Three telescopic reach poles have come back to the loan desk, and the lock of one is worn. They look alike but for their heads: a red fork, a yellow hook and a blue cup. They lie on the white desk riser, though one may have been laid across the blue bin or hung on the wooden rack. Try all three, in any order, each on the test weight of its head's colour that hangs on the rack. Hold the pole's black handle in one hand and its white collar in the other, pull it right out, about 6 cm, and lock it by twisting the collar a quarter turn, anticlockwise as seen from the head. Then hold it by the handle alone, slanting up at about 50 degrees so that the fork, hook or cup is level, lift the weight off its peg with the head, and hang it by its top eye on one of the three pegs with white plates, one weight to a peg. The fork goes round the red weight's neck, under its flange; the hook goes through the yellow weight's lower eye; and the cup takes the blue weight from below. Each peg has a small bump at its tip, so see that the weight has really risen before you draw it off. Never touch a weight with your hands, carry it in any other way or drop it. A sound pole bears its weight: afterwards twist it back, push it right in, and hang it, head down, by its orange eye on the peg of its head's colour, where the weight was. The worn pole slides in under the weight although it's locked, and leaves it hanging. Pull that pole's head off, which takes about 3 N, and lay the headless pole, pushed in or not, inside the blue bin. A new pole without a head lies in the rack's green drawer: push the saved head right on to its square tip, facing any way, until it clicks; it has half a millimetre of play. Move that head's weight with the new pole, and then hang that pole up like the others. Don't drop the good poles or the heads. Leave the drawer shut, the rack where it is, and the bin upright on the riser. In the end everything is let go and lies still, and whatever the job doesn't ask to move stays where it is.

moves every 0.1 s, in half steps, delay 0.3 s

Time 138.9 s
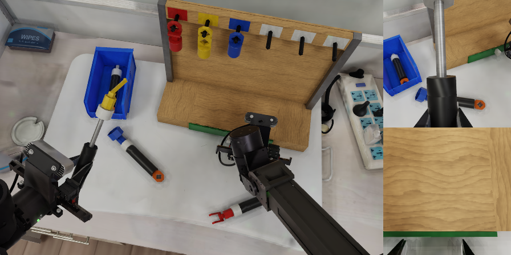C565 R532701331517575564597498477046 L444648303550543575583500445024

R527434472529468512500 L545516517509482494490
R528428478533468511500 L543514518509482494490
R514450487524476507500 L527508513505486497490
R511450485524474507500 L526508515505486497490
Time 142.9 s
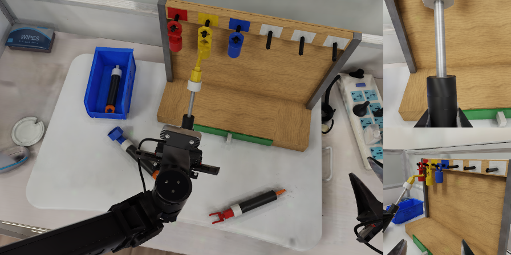C565 R565639297440484578579504561046 L490666326522525594597501477024

hold
L501500506
L502500512
L505498513
L507500513
L506500509
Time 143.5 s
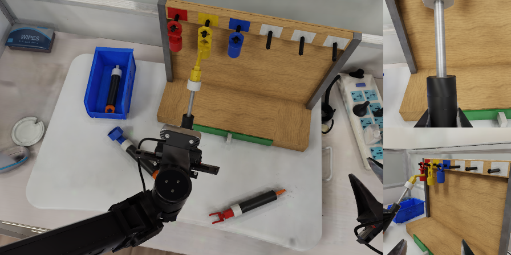C565 R565639297439484578578503562046 L490666327522525594597501477024

L505500505
L504500501
L504502501
L504502501
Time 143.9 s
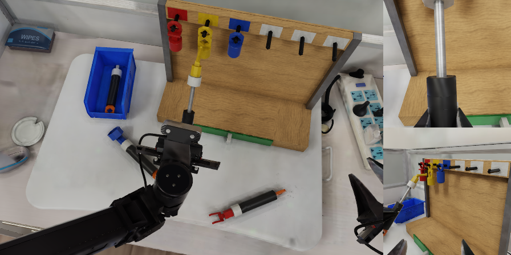C565 R565639297439484578578503562046 L490666329521524595597501478024

hold
hold
hold
hold
